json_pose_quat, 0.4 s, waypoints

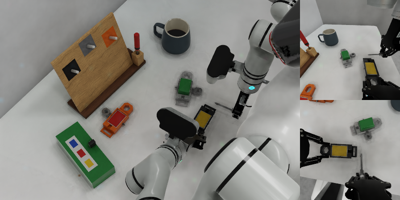R 151 -111 52, 0 1 -100, 25 -97 -1, 20. L 201 20 53, 13 -69 -71, -98 -18 0, 32. Camera -31 463 1079, 33 -37 -87, -75 -66 0
{"right": {"position": [0.151, -0.111, 0.052], "rotation": [0.003, -0.992, -0.126, 0.001], "gripper": 0.020}, "left": {"position": [0.201, 0.020, 0.053], "rotation": [0.243, 0.710, -0.592, 0.293], "gripper": 0.032}}

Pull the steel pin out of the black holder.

{"right": {"position": [0.148, -0.161, 0.043], "rotation": [0.001, -0.982, -0.186, 0.000], "gripper": 0.008}, "left": {"position": [0.160, 0.028, 0.042], "rotation": [0.230, 0.737, -0.558, 0.304], "gripper": 0.020}}
